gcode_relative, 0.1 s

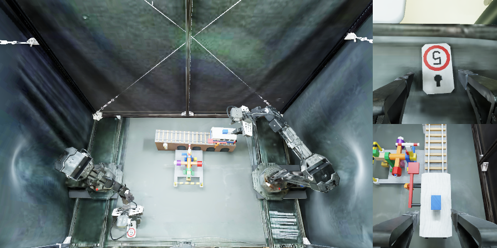R 218 -225 268, 1 57 -82, 100 -1 0, 43. L -228 290 20, -70 -7 -71, -9 100 0, 61. Camera -228 7 1228, 44 0 -90, 0 -100 0

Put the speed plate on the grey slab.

T1 G91 G1 X0.0 Y0.0 Z0.0 A0.0 B0.0 C0.0 S44.3
T2 G91 G1 X-2.3 Y-0.3 Z-2.5 A0.0 B0.0 C0.0 S61.5
